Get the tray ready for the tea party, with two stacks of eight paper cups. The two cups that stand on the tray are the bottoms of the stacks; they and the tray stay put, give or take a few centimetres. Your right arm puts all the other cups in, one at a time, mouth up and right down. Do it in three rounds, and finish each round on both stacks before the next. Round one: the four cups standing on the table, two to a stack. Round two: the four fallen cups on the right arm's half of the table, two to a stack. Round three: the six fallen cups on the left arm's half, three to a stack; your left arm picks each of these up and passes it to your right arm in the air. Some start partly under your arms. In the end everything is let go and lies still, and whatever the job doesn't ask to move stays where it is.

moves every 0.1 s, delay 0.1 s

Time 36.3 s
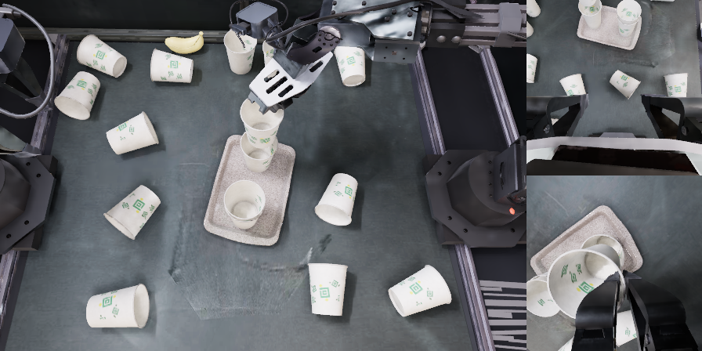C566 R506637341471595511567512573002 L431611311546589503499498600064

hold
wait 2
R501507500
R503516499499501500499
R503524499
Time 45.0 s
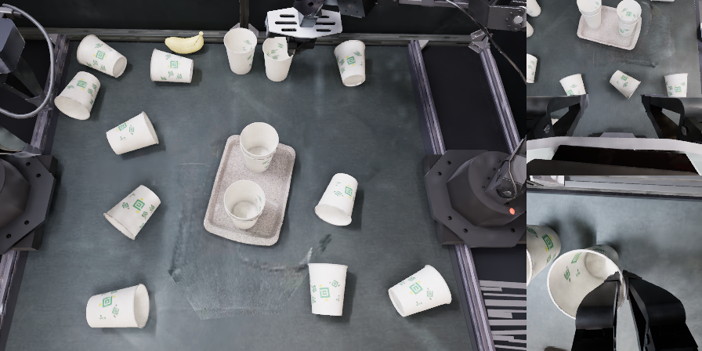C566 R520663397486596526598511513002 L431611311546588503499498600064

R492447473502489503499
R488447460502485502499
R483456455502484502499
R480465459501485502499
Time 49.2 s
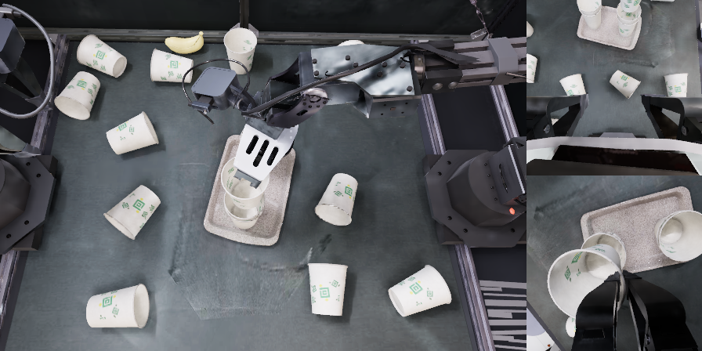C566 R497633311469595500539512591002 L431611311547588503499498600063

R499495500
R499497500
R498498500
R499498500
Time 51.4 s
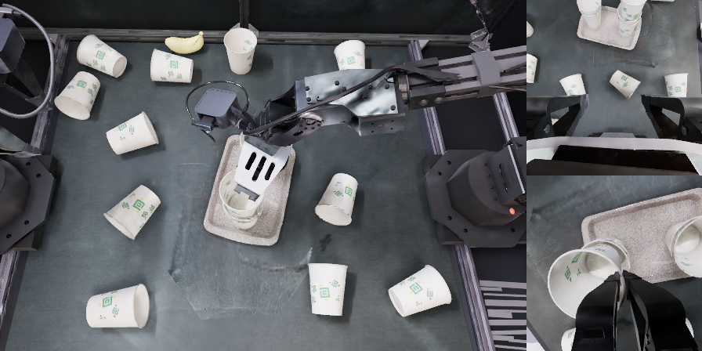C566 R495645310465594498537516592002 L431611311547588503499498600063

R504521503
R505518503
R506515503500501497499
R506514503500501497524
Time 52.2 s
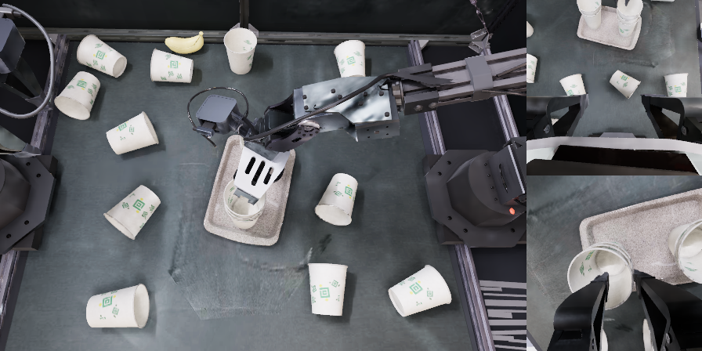C566 R495648310465594498537516592025 L431611311547588503499498600063

R504507502
R503504502
R499492501500500501500
R496480500
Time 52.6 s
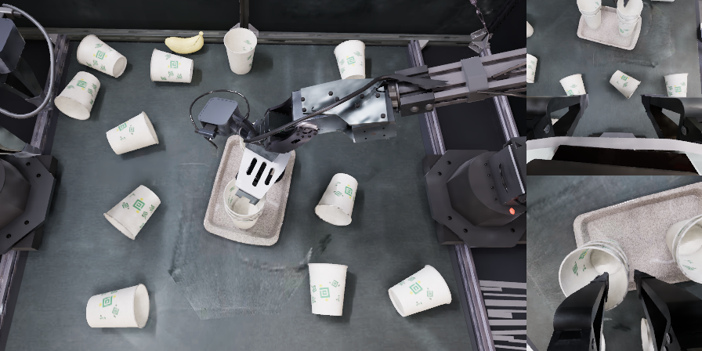C566 R497650311467594498538515591025 L431611311547588503499498600063

R494467506500502503500
R491454513501505504500
R494464527501511503505
R497479536502514501505
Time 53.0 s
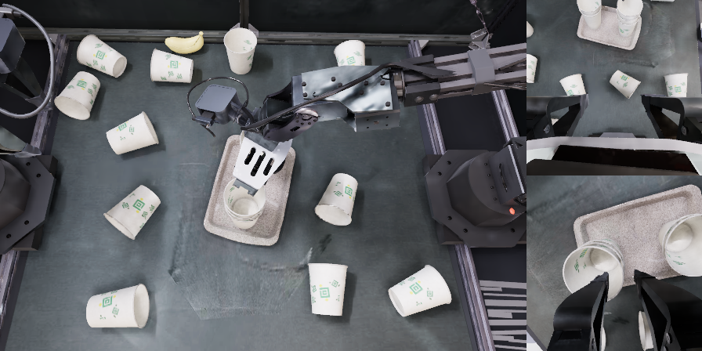C566 R496642316468595502545514588028 L432611311547588503499498600063

R498489535502513501500
R497493536502514501500
R495496537502515501500
R495498536502514501500
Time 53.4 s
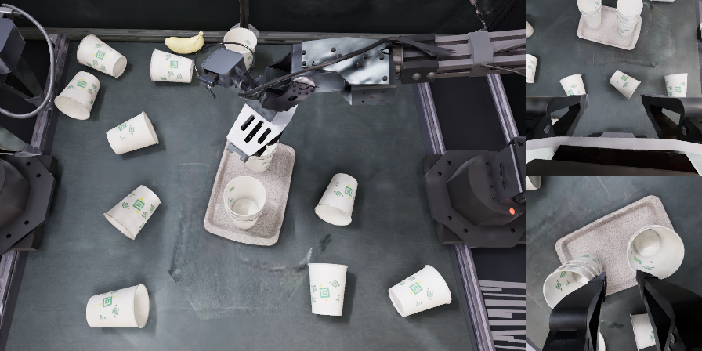C566 R496641327470595508558512580029 L432611311547588503499498600063

R495498539503515502500
R495498540503516502500
R494496536503514502500
R495498538503515502500
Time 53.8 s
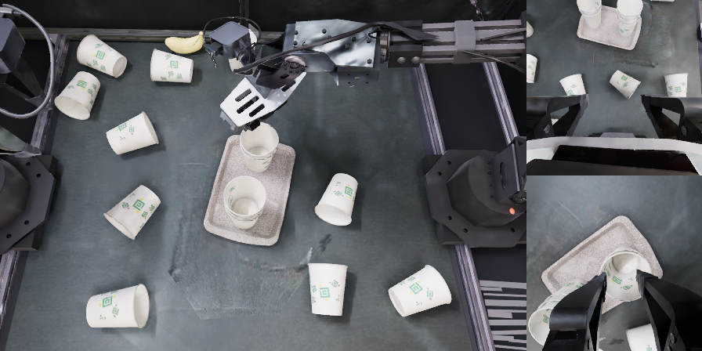C566 R495643341472595516572509568029 L432611311547588503499498600063

R496498541503516502500
R496498537503514502500
R497497539503514502500
R498499540503516502500
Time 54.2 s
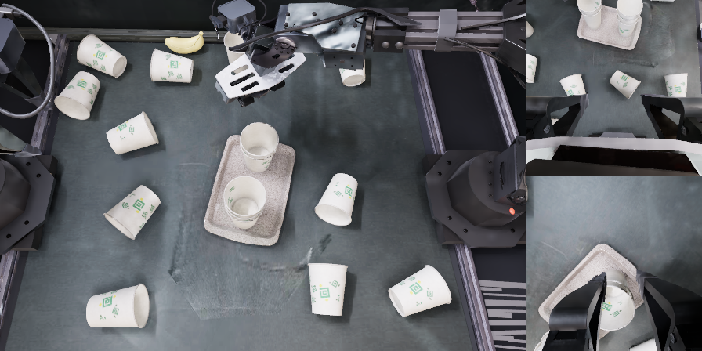C566 R495644354475594524584508554029 L432611311547588503499498600063

R498498537503515502500
R499499539504515502500
R499499540504515503500
R499498537504514503500
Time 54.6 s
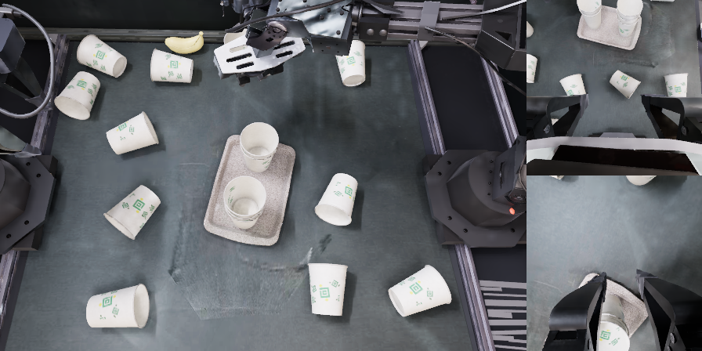C566 R496647367480593531593507537029 L432611311547588503499498600063

R501498540504515503500
R500498541504515503500
R500498538504514502500
R500498538504514503500
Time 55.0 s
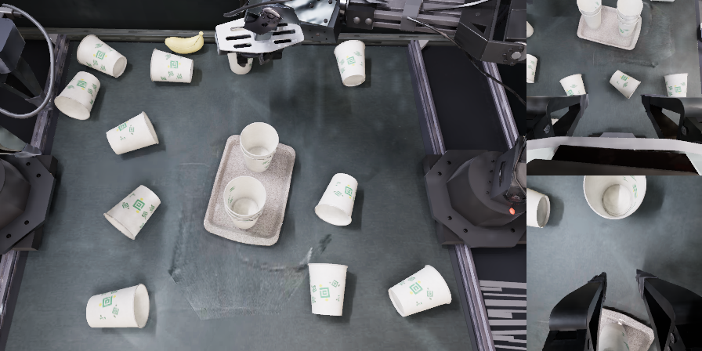C566 R497649381485592537598508520029 L432611311547588503499498600063

R501498535504513503500
R501498531503512502500
R500496527503509502500
R500497522503508502500
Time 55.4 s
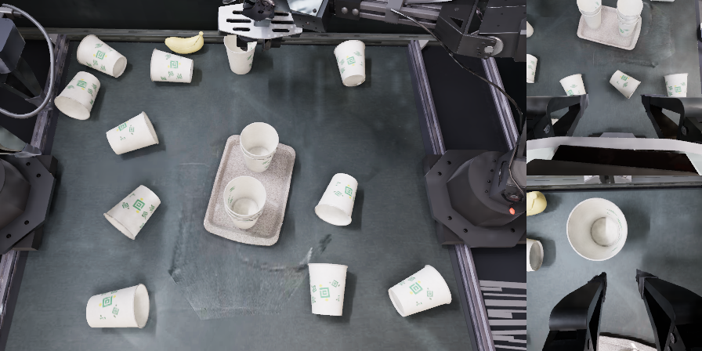C566 R498651392490591541600509504029 L432611311547588503499498600063

R499498517503507502500
R499498514503505502500
R499497512503504502500
R498495512503504503500
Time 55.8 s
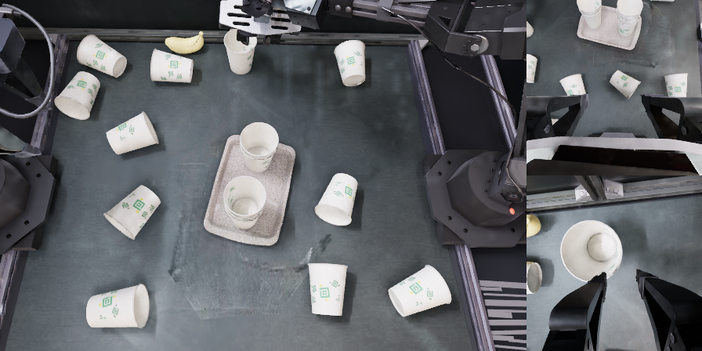C566 R499653396492590543600509498029 L432611311547588503499498600063

R498495511503504503500
R498495511503503502500
R498494511502503502500
R497493509502502502500
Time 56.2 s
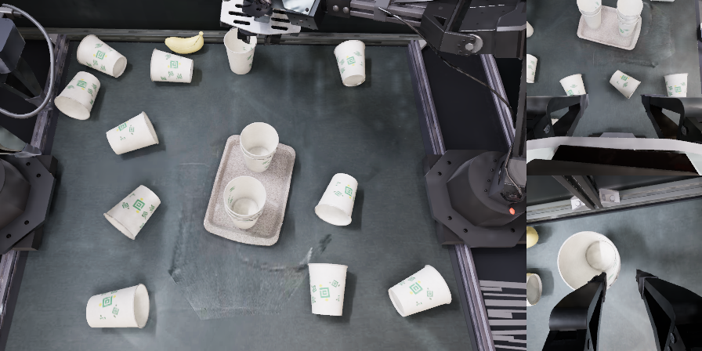C566 R499655398493589544599510495029 L432611311547588503499498600063

R497492505502501502500
R496491504
R496491504
R496491503
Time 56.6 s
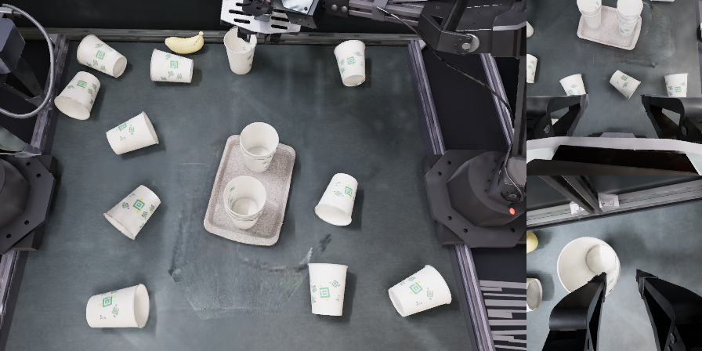C566 R499655399493589545599511494029 L431611311547588503499498600063

R497491503
R497491503
R498493502
R498495500
R499496499
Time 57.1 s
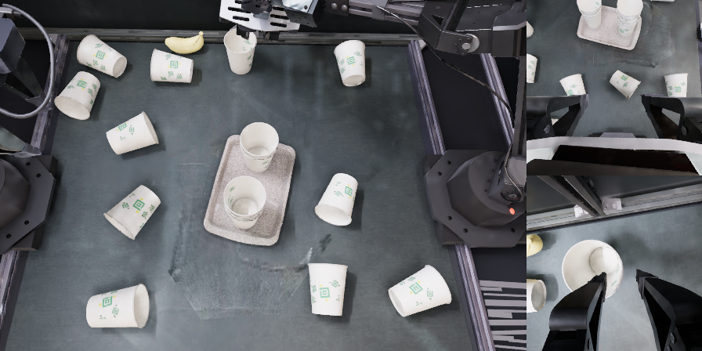C566 R499654400493589545599511494029 L431611311547588503499498600063

R498496500
R499496500
R500497500
R500498499
R501498500
R500498500
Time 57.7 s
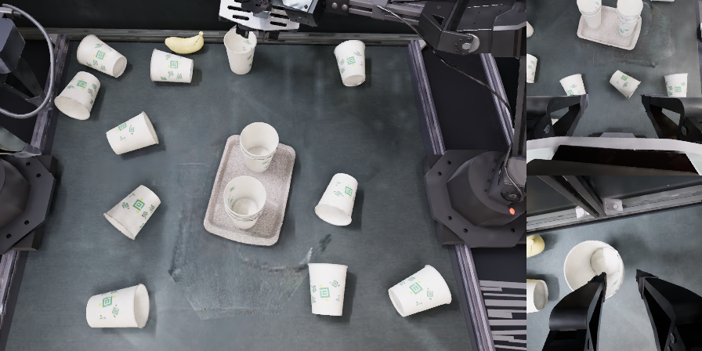C566 R499653400492589546599512494029 L431611311547588503499498600063

hold
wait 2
R501509500500501499500
R502520501499501498500
R502528502
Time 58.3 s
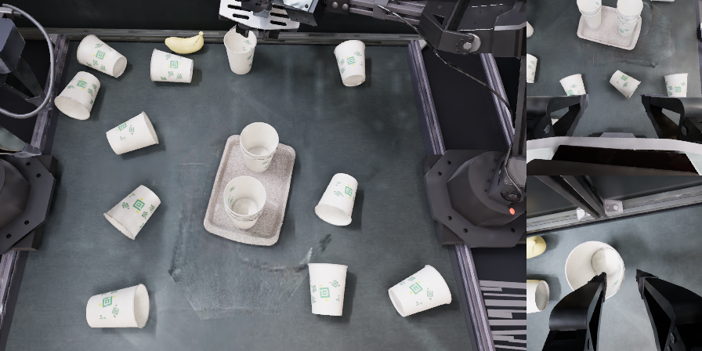C566 R498653400492588547599513493029 L431611311547588503499498600063

R502536503
R503536502499500498500
R503533503
R504527501
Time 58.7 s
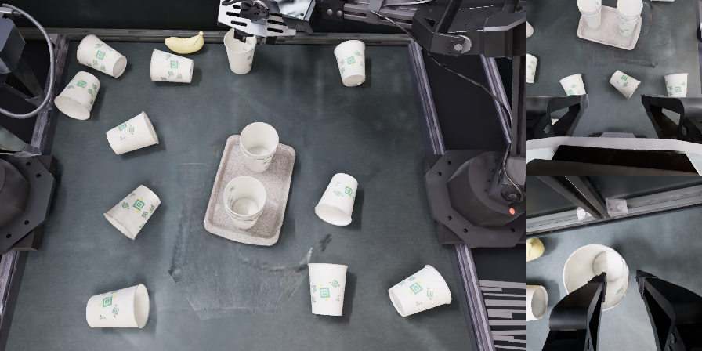C566 R497659402491588547599514493029 L431611311547588503499498600063

R505520500
R505517499
R506517499498500497500
R505516499498500498500
R506516499498500497500
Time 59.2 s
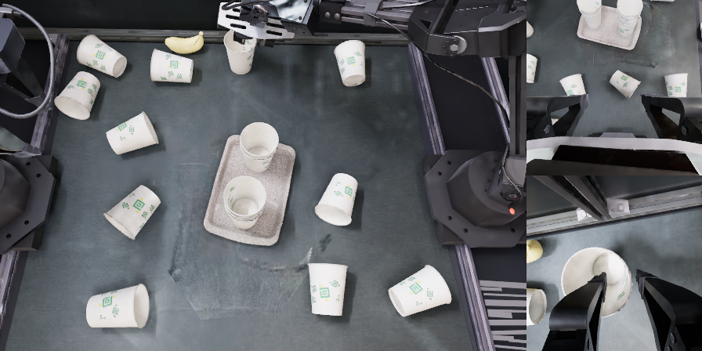C566 R497661402491588547599514494029 L431611311547588503499498600063

R504512499499500498471
R502508499499500499471
R501505498499500499484
R501502499
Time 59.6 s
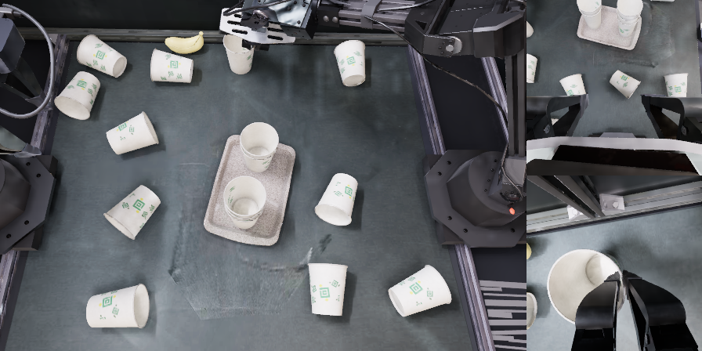C566 R498664402492588546599512493002 L432611311547588503499498600063

hold
R501502499
R499492500500500501499
R497482501
R498467491501497501499
R497454482502494502499
R497451472502490502499
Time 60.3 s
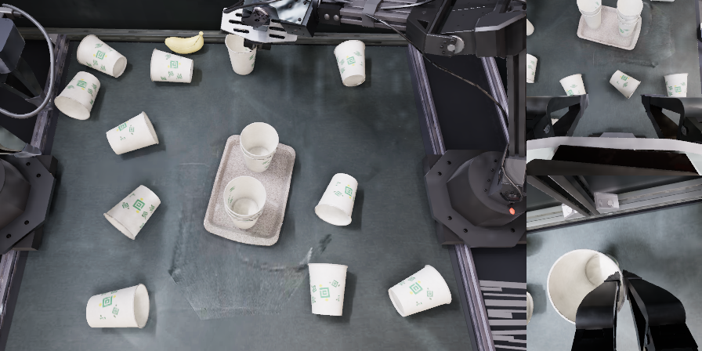C566 R500659400493589545599511494002 L431611311547588503499498600063

R498458464501487501499
R500465460501487501499
R500472471501491502499
R498468467501487503499
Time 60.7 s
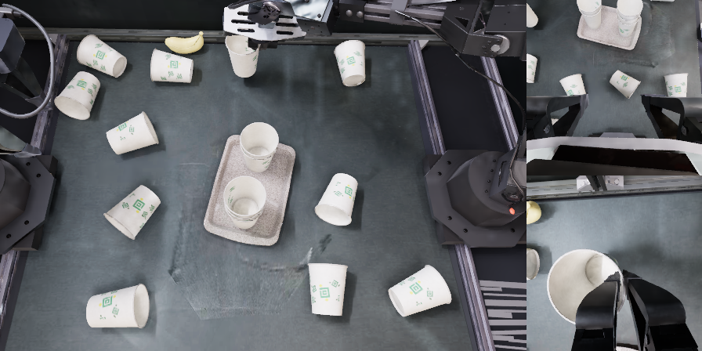C566 R500650388488589544599510507002 L431611311547588503499498600063

R498462460501482503499
R498460455501480503499
R498463455501481503499
R500469459501483503499
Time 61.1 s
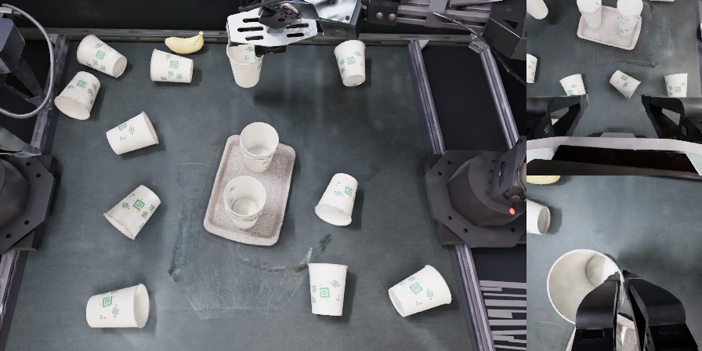C566 R501640374479589540596510528002 L431611311547588503499498600063

R501470461501484503499
R502471461501484504499
R502472461501484504499
R503479461501484503499
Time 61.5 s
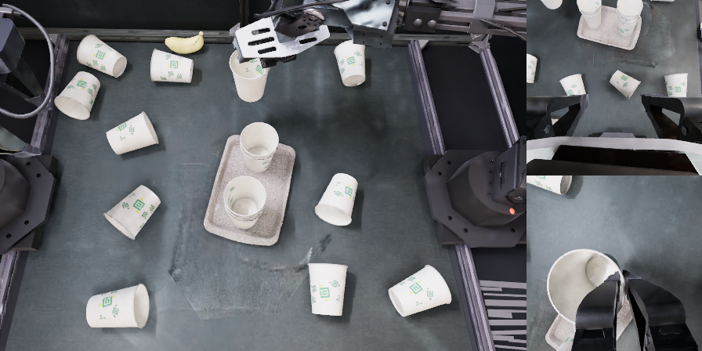C566 R502632361470589535588512545002 L431611311547588503499498600063

R503485462501484502499
R503490466501486501499
R502492473500489501499
R501496479500491501499
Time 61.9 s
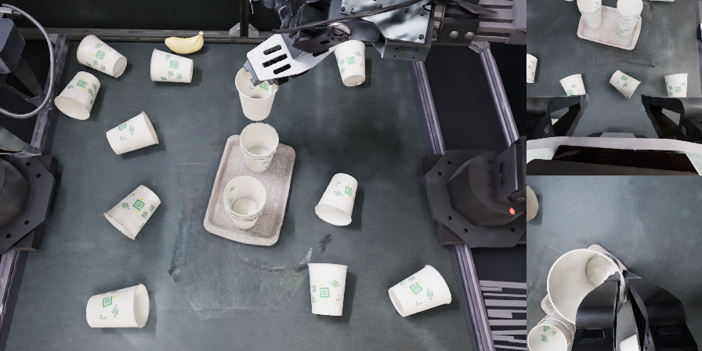C566 R504630350465589530580512559002 L431611311547588503499498600063

R500500483500492501499
R499500485501492502499
R499499487501494502499
R498499489500495502499
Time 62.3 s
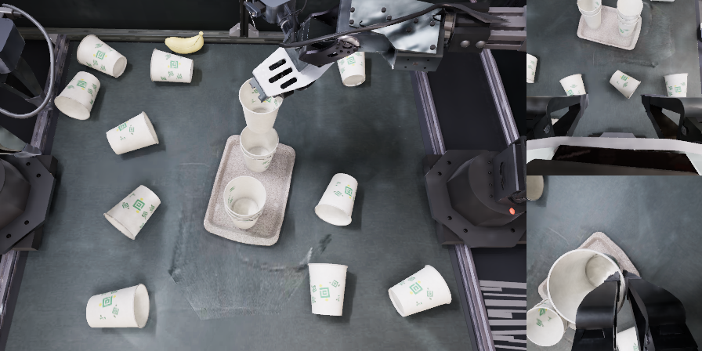C566 R505631345463589527576512564002 L431611311547588503499498600063

R498499489500494501499
R498498489500494501499
R498498489501495501499
R498497491501496502499
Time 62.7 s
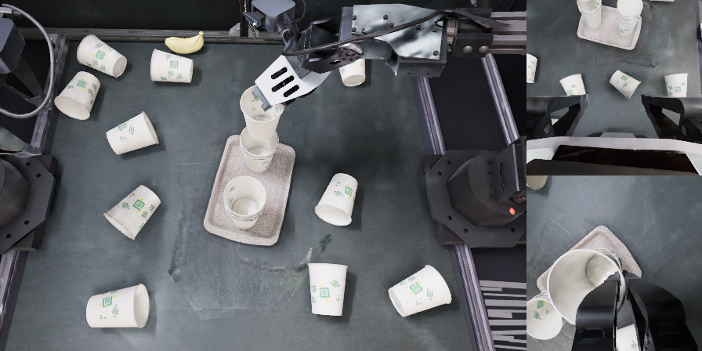C566 R505633343463589525573511568002 L432611311547588503499498600063

R498496494501497502499
R498495497
R498495498
R498495498
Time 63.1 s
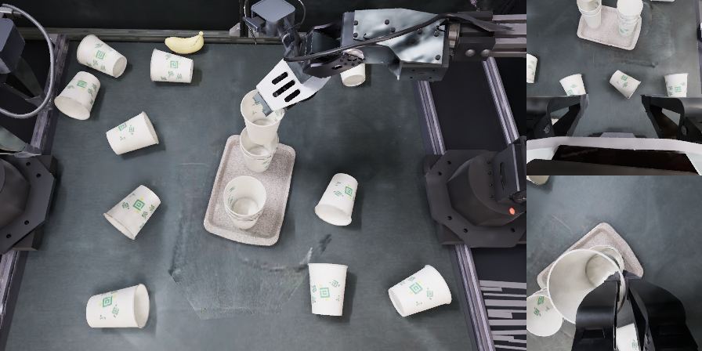C566 R505632342462589525571512569002 L431611311547588503499498600063

R497495498
R498497498
R499498498
R499498499
hold
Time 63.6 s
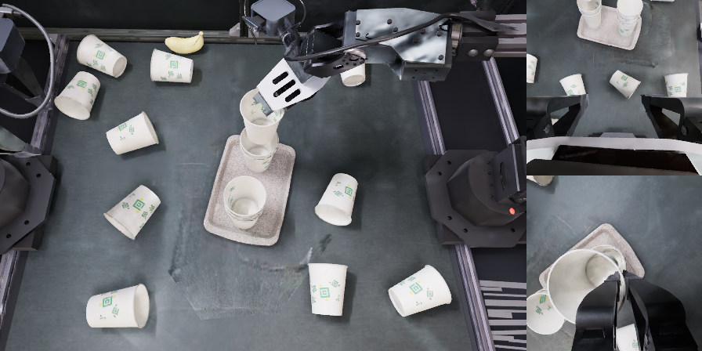C566 R505632341460588525571512570002 L431611311547588503499498600063

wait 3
R501508500499500499499
R501516501498501499499
R501524501
R501528501
R501530501
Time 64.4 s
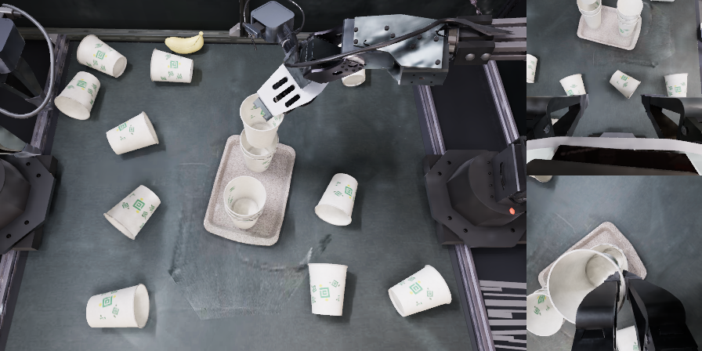C566 R505636340460589524570513570002 L432611311547588503499498600063

R501529502
R501527502499501499499
R501526502
R501522503
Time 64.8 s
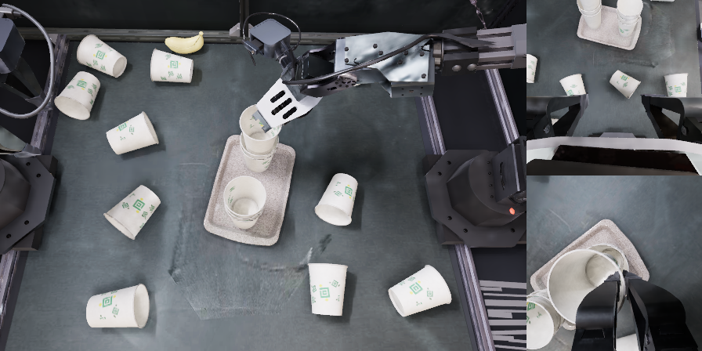C566 R505643340459588523569513571002 L432611311547588503499498600063

R501522503
R501518503499502500499
R500514503
R501511503
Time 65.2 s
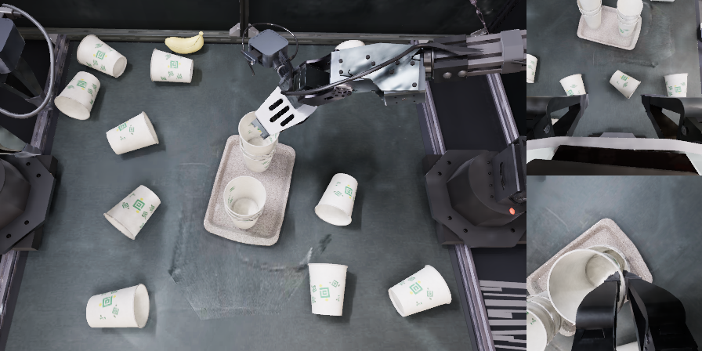C566 R504647340458588523569514571002 L432611311547588503499498600063

R503509503
R503508503499502499524
R503508503499502499524
R502505503499502499517
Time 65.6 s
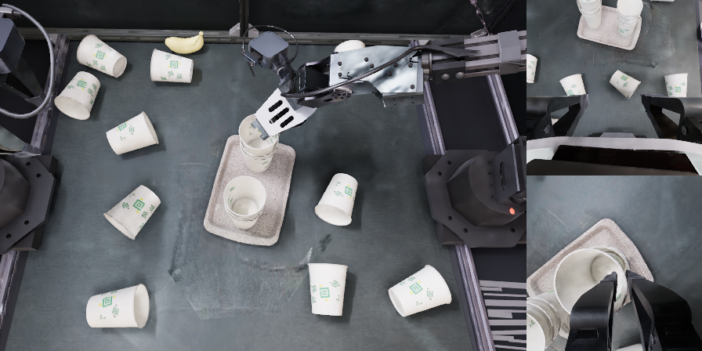C566 R504649340459588523570514570022 L432611311547588503499498600063

R501503502
R501502501
hold
hold
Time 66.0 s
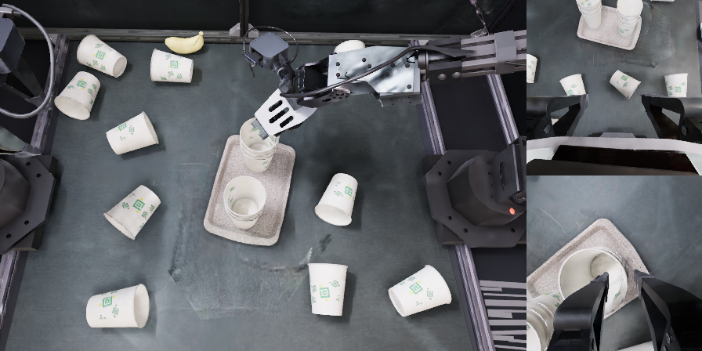C566 R504650341460589523570514570024 L432611311547588503499498600063

R498491500500500501500
R496480500501500502500
R495466496
R493452491502499502500
R498463477503501496505
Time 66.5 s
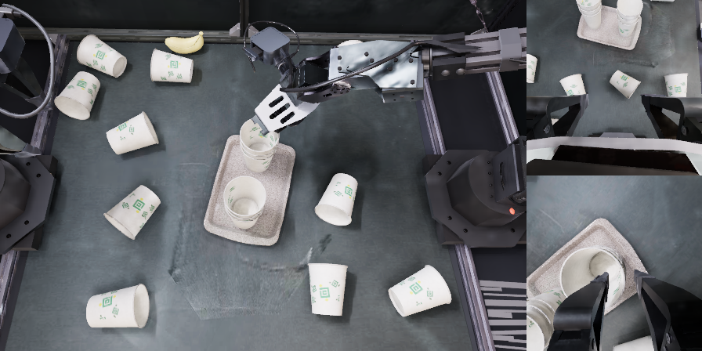C566 R505642340463589524572512568025 L432611311547588503499498600063

R505479465505503491505
R504491470504502492500
R507498474507504491500
R511501477509509489500
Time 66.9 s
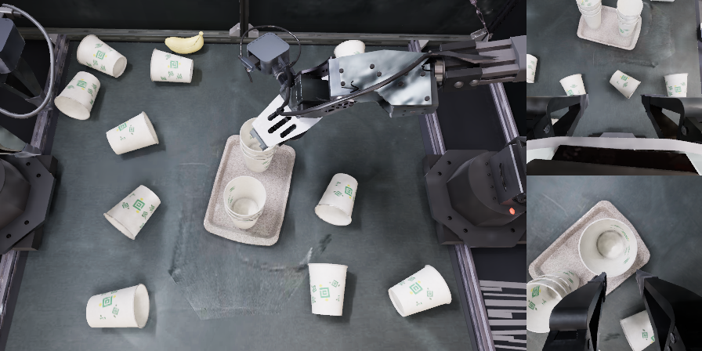C566 R509641331475591532578499563029 L432611311547588503499498600063

R514504472511511486500
R515507468511511485500
R516509469512512485500
R517510471512512486500
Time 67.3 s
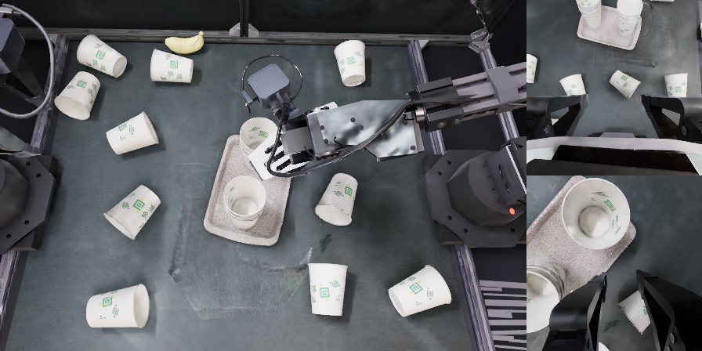C566 R515645322496590544584479550029 L432611311547588503499498600063

R518512470512511486500
R519512470512512487500
R518511469513512487500
R518510467513512488500
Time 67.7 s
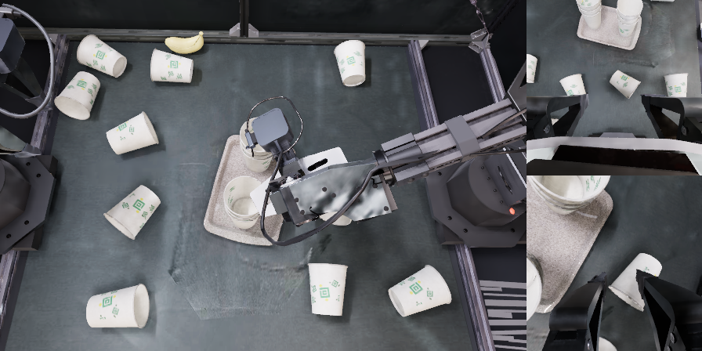C566 R522651313518581556586459531029 L432611311547588503499498600063

R521511467513512487500
R523511468512512487500
R515506479508508491500
R515505484507507492500
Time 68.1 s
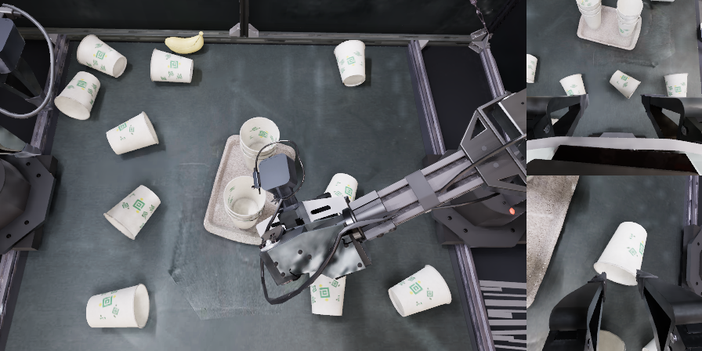C566 R530656303538568563581443513029 L432611311547588503499498600063

R515506487508507493500
R516507487508507493500
R513504488506504494500
R511503491505504496500
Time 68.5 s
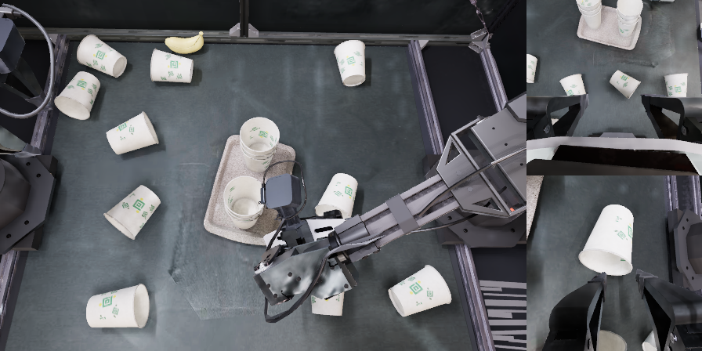C566 R535660300549559564576435502029 L432611311547588503499498600063

R509502493504504497500
R508502495504504498500
R508501496504503498500
R508500496504502498500
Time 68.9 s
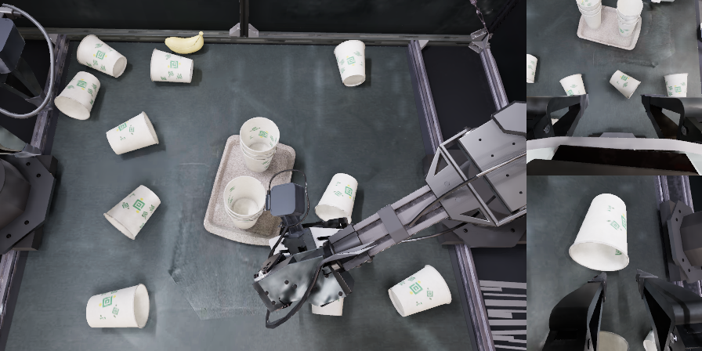C566 R538663299554555564574433495029 L432611311547588503499498600063

R509500496503502498500
R509501497503502498500
R509500498503502498500
R507499499503501498500
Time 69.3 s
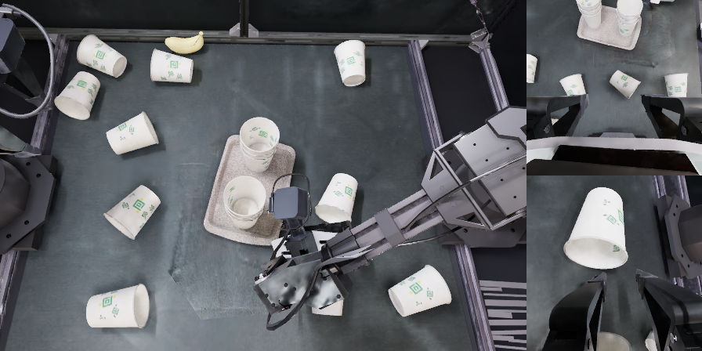C566 R540664299556553563573432492029 L432611311547588503499498600063

R505497499
R504496499
R504496498
R503496499
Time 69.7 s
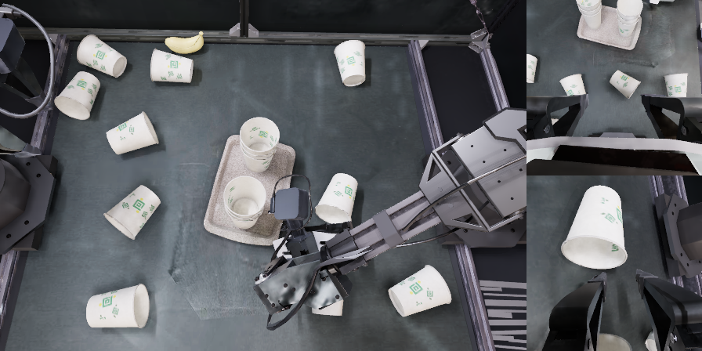C566 R541664299557552564573432491029 L432611311547588503499498600063

R503497499
R501498500
hold
hold
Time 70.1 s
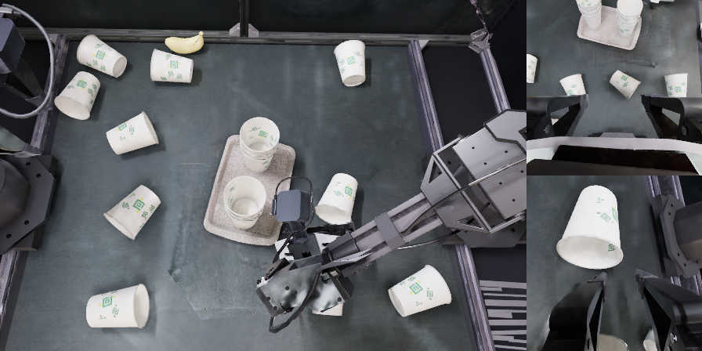C566 R541663298557551564572431490029 L432611311547588503499498600063

hold
R506500508
R512502514501500499500
R512504519
R511506521
R507507519
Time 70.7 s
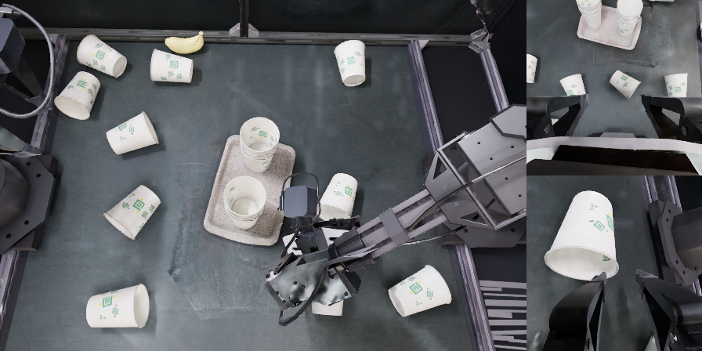C566 R546665303558549566571430490029 L432611311547588503499498600063

R504508516498500503500
R501505510499500503500
R499501506
R499500502499500501471
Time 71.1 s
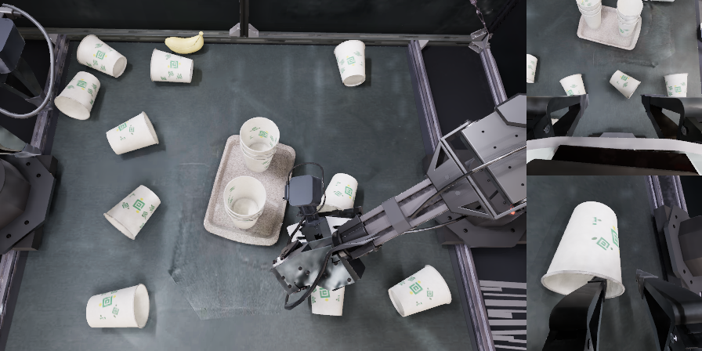C566 R547667307557550566572431491022 L432611311547588503499498600063

R498499502499501501471
R498499502499501501484
R499499502
hold
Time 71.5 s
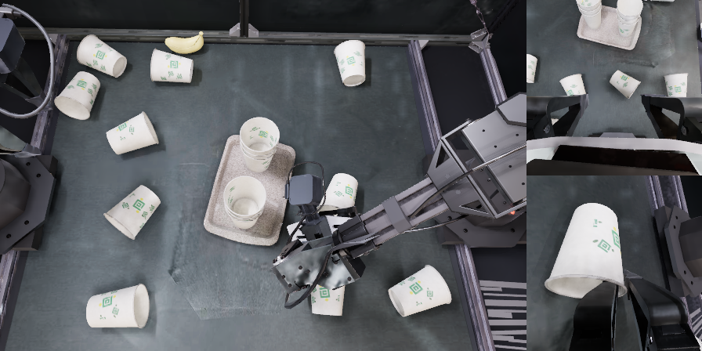C566 R547667307557550565572431491004 L432611311547588503499498600063

hold
R499492500499500501497
R499484500
R493472500495500503497
